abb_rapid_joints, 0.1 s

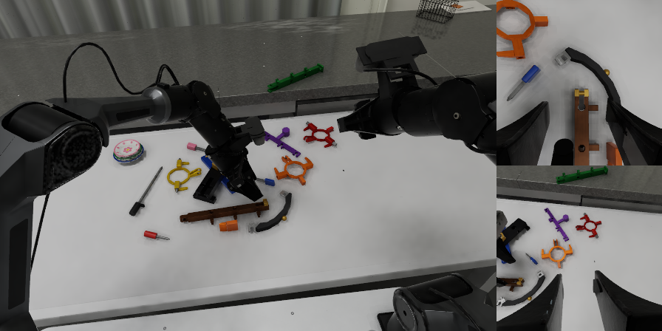R joints 8 47 -45 0 44 -1, 249 -246 251, 72 11 -69, 17 -99 2, 27. L joints -39 121 -93 -38 59 63, 304 -66 61, -16 -52 -84, -97 -7 22, 57. Camera -172 -31 582, 72 -4 -70, -9 -99 -4
T_ROB_R: MoveAbsJ [8.0,46.8,-45.1,0.5,44.1,-0.7], vmax, fine, tool0;
T_ROB_R: g_MoveTo 27.0;
T_ROB_L: MoveAbsJ [-38.5,121.4,-93.0,-38.3,59.0,62.6], vmax, fine, tool0;
T_ROB_L: g_MoveTo 57.3;

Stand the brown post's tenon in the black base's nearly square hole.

T_ROB_R: MoveAbsJ [8.2,48.8,-45.7,0.4,45.8,-0.5], vmax, fine, tool0;
T_ROB_R: g_MoveTo 26.8;
T_ROB_L: MoveAbsJ [-38.5,122.2,-93.0,-39.5,59.9,62.6], vmax, fine, tool0;
